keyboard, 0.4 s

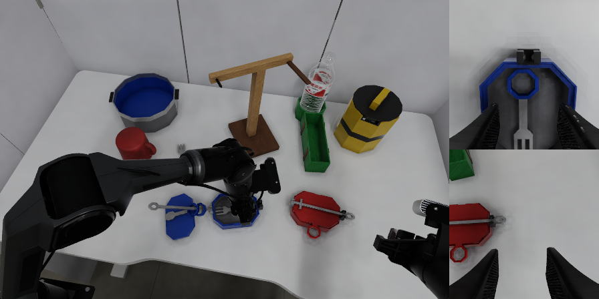R 320 511 134, 20 79 59, 95 0 -32, 36. L 45 660 260, 12 99 2, 13 0 -99, 45. Camera 716, 0 85 53, 100 0 0

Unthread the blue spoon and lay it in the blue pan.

L> a70 r20 s12 l5
